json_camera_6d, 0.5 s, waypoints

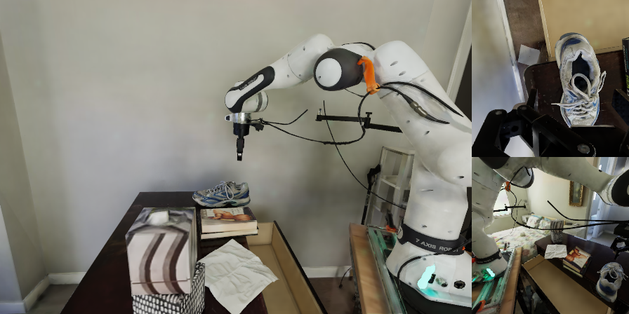R 18 6 1091, -4 97 26, -4 26 -97, 89. Camera 507, 5 -96 -26
{"arm": {"position": [0.018, 0.006, 1.091], "rotation": [0.998, 0.054, -0.032, -0.045, 0.255, -0.966], "gripper": 0.089}}

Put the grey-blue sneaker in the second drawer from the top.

{"arm": {"position": [0.016, 0.071, 1.104], "rotation": [0.997, 0.061, -0.049, -0.063, 0.256, -0.964], "gripper": 0.060}}
